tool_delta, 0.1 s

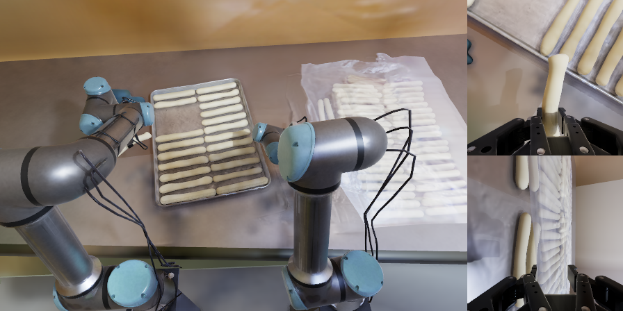R 355 949 669, 93 38 -1, 38 -93 1, 50. L -463 933 707, 0 100 -1, 66 -1 -75, 26. Camera 1040, -2 83 56, 100 3 0

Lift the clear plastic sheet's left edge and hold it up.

R500502499500500500500 L502499499500500500499
